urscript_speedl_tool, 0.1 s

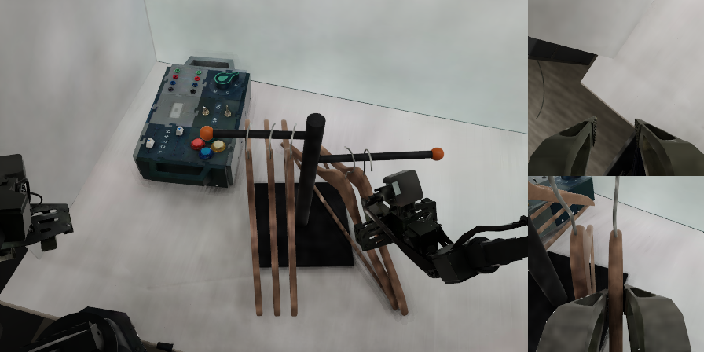R 202 694 423, -29 51 81, 94 -2 35, 12. L -396 651 301, -29 95 9, 90 24 37, 39. Camera 835, 0 82 57, 100 0 0

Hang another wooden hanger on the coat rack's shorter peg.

speedl(in_tool([0.005, -0.010, -0.003, -0.26, 0.00, 0.15]), a=5) # right
rq_move(255) # right
speedl(in_tool([0.000, 0.000, 0.000, 0.00, 0.00, 0.00]), a=5) # left
rq_move(104) # left
